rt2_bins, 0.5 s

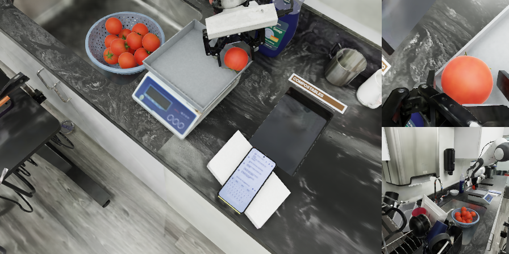R 576 -552 108, 0 -35 -94, -68 69 -25, 79. Camera 135 -717 672, 35 22 -91, 63 -78 6

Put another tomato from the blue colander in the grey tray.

0 118 162 162 133 126 130 27
